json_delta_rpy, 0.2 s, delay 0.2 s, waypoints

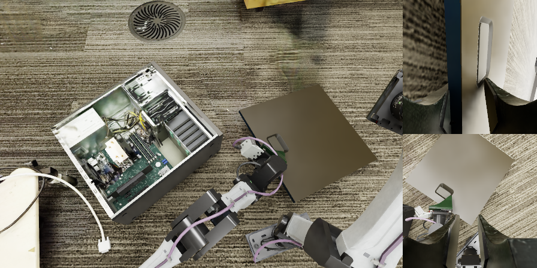R 174 -432 492, 46 -51 -73, -74 -67 0, 25. L 249 -355 76, 61 -62 -49, 8 -57 82, 36. Camera 60 1 966, 37 -13 -92, -32 -95 0

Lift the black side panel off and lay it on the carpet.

{"right": {"position": {"x": 0.0, "y": 0.0, "z": 0.3}, "rotation": {"roll": 0.2, "pitch": -0.3, "yaw": -0.1}, "grip": 0.27}, "left": {"position": {"x": -2.5, "y": 11.4, "z": -28.0}, "rotation": {"roll": 5.5, "pitch": 1.1, "yaw": 0.5}, "grip": 0.40}}
